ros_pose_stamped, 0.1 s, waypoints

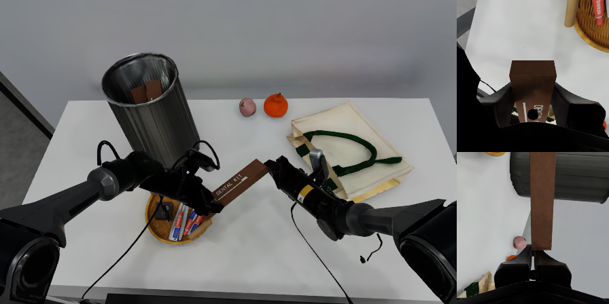R 374 -24 189, 73 60 -34, 21 28 94, 3. L 273 115 185, 7 -57 -82, 73 59 -35, 44. Camera -9 7 851, 54 10 -84, 7 -99 -8
right_pose: {position: {x: 0.3743, y: -0.0238, z: 0.1886}, orientation: {x: 0.320, y: 0.755, z: 0.507, w: 0.266}}
right_gripper: {position: 0.0027}
left_pose: {position: {x: 0.2728, y: 0.1148, z: 0.1849}, orientation: {x: 0.369, y: 0.880, z: -0.261, w: 0.150}}
left_gripper: {position: 0.0439}

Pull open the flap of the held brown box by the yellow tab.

right_pose: {position: {x: 0.3752, y: -0.0260, z: 0.1888}, orientation: {x: 0.303, y: 0.764, z: 0.497, w: 0.278}}
right_gripper: {position: 0.0006}
left_pose: {position: {x: 0.2723, y: 0.1151, z: 0.1842}, orientation: {x: 0.370, y: 0.879, z: -0.262, w: 0.149}}
left_gripper: {position: 0.0413}
